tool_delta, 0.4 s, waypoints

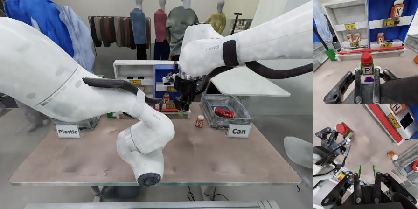R 134 368 504, 0 100 0, 68 0 73, 47. L -18 461 535, -3 21 98, 100 0 3, 39. Camera 561, 1 55 83, 100 -2 0

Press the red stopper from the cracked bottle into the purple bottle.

R544456499500500500499 L484449470500500500461
